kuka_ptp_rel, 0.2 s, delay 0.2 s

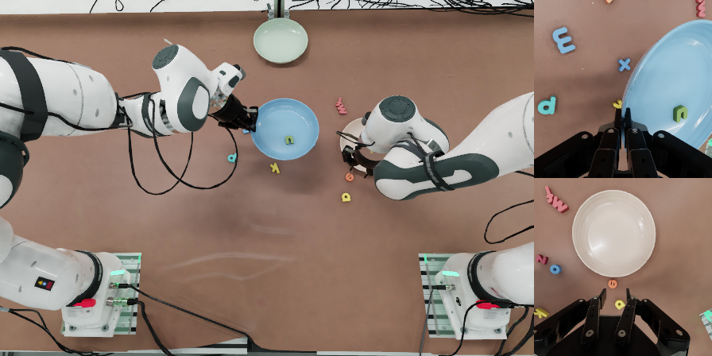R joints 9 6 33 -151 -8 154 80, 306 -234 78, 0 -2 -100, -52 -85 1, 44. L joints -17 14 -26 -131 -39 156 -7, 413 88 156, -1 -46 -89, -1 -89 46, 5. Camera -50 26 1044, 33 2 -94, 0 -100 -2

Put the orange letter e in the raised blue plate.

R: PTP_REL {A1 0.29, A2 0.50, A3 -0.39, A4 0.05, A5 -0.70, A6 0.37, A7 0.56}
L: GRIP(0.2)
